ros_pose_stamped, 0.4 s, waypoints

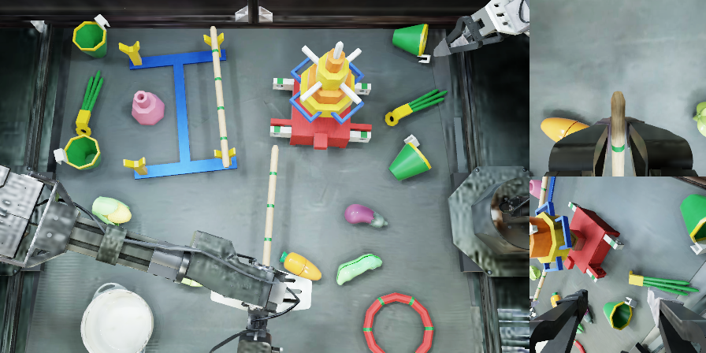R 269 -333 180, -15 57 -80, 45 -69 -58, 58. L -120 -24 61, 2 -2 -100, 8 100 -2, 9. Camera -151 -21 908, 26 0 -97, 0 -100 0
right_pose: {position: {x: 0.2688, y: -0.3332, z: 0.1800}, orientation: {x: -0.918, y: -0.243, z: 0.001, w: 0.313}}
right_gripper: {position: 0.0576}
left_pose: {position: {x: -0.1203, y: -0.0236, z: 0.0612}, orientation: {x: 0.039, y: 0.999, z: -0.010, w: 0.009}}
left_gripper: {position: 0.0088}

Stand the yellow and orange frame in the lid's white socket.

right_pose: {position: {x: 0.3196, y: -0.3422, z: 0.1383}, orientation: {x: -0.894, y: -0.037, z: 0.023, w: 0.447}}
right_gripper: {position: 0.0572}
left_pose: {position: {x: -0.1201, y: -0.0237, z: 0.0614}, orientation: {x: 0.039, y: 0.999, z: -0.011, w: 0.009}}
left_gripper: {position: 0.0000}
